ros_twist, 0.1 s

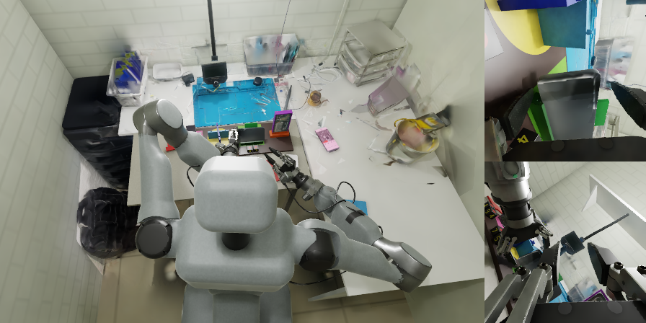R 419 -108 174, 60 77 22, 29 -47 83, 36. L 572 26 63, 90 -14 -41, 43 7 90, 89. Camera -187 -14 1140, 50 1 -87, 4 -100 1

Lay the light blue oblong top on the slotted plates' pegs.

right_twist: {linear: {x: 0.000, y: 0.000, z: 0.000}, angular: {x: 0.00, y: 0.00, z: 0.00}}
right_gripper: {position: 0.037}
left_twist: {linear: {x: -0.006, y: 0.002, z: -0.005}, angular: {x: 0.01, y: 0.04, z: 0.00}}
left_gripper: {position: 0.089}
